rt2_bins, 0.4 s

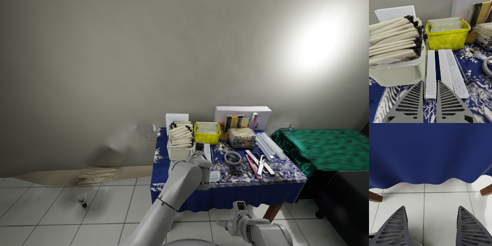R 417 -217 -217, 49 2 -87, 0 -100 -3, 119. L 608 -41 41, 77 -3 -64, -11 -99 -8, 32. Base. Camera 41 26 633, 85 -1 -53, -2 -100 0

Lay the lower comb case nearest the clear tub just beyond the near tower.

0 128 128 128 128 128 128 2 126 126 126 127 129 127 184 128 128 128
